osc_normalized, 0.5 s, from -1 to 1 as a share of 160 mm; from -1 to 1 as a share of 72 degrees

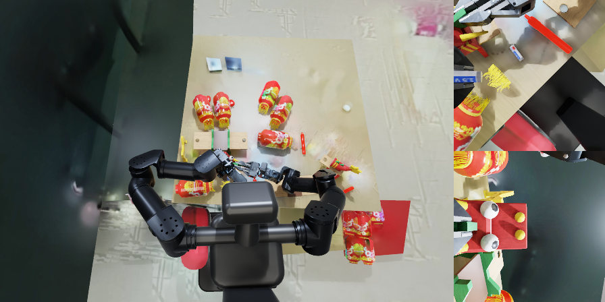R 351 -9 136, 36 93 -8, 93 -36 0, 10. L 265 54 239, -15 -6 -99, -65 76 5, 13. Camera 32 51 1326, 32 0 -95, -3 -100 -1

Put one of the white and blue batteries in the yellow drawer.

[0.000, 0.000, 0.000, 0.000, 0.000, 0.000, 1.00, 0.288, 0.239, 0.000, 0.014, -0.012, 0.095, 1.00]
